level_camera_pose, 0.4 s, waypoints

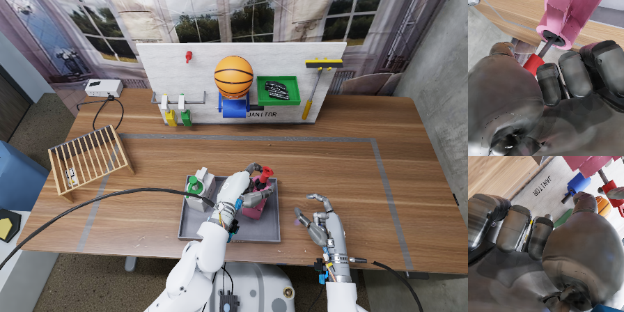R 203 737 279, -68 26 68, -71 0 -71, 46, tips -61 -131 236, -57 -187 238, -27 -138 139, -6 -140 136, 14 -147 129. L 93 686 333, 75 59 29, -38 3 92, 40, tips -63 130 238, -62 181 239, -27 136 142, -7 138 139, 12 145 130. Camera 853, -1 85 52, 100 1 0
R551684320432526568429500429046t500500500i500500500m500500500r500500500l500500500 L523671333575559529462503592040t500500500i500500500m500500500r500500500l500500500

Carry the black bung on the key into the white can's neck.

R551684320432526569429501429049t500499500 L522669335570571486519500598043
